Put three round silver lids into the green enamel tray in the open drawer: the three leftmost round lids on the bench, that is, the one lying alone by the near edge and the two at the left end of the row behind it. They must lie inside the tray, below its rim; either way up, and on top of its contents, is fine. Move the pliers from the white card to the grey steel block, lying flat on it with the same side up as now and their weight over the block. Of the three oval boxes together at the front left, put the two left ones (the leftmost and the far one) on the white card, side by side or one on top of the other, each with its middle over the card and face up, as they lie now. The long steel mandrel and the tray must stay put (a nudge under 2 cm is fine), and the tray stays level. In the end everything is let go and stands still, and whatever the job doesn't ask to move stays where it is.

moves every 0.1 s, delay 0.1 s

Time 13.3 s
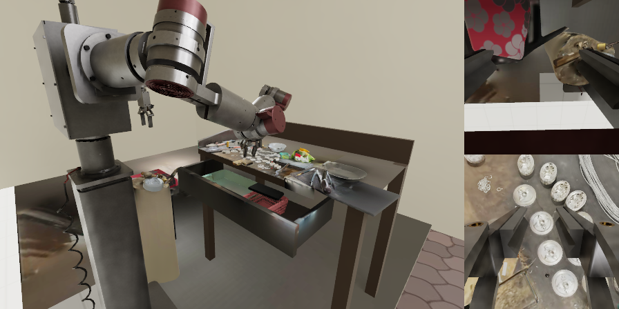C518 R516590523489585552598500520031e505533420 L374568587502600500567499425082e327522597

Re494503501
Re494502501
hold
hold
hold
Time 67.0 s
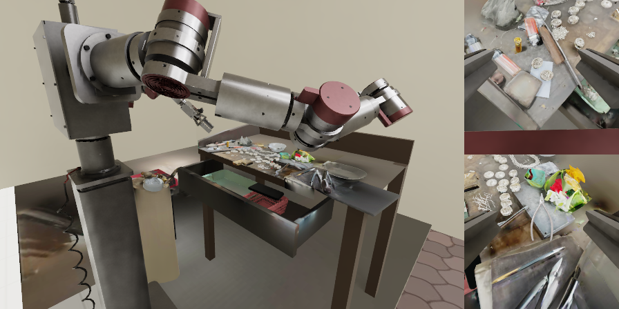C518 R570565470484565574597499522082e535526369 L471568563571570496493501400081e350511595

hold
hold
hold
hold
hold
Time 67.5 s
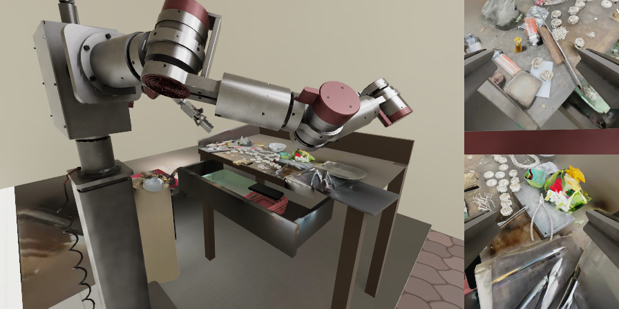C518 R570565470484565574597499522082e535526369 L471568563571570496493501400081e350511595

hold
hold
hold
hold
hold
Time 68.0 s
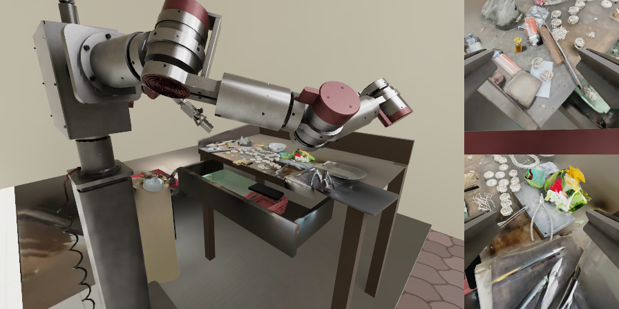C518 R570565470484565574597499522082e535526369 L471568563571570496493501400081e350511595

done
